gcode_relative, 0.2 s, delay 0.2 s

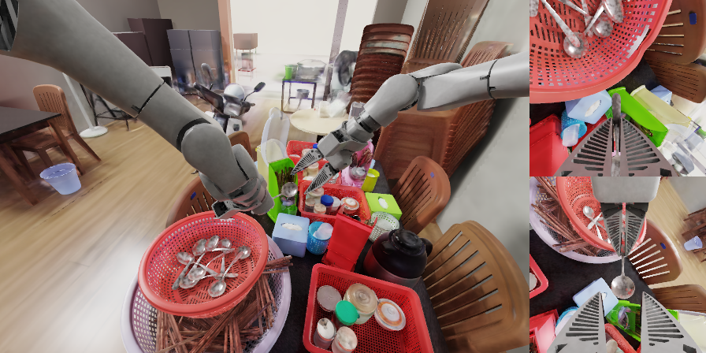R 591 -87 343, 13 54 -83, 72 53 46, 64. L 550 30 282, 61 -18 -77, 73 51 46, 10. Base. Camera 53 25 746, 81 1 -58, 1 -100 1

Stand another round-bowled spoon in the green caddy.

T1 G91 G1 X0.0 Y0.0 Z0.0 A0.0 B0.0 C0.0 S65.6
T2 G91 G1 X0.1 Y-0.1 Z-0.3 A0.0 B0.0 C0.0 S0.0
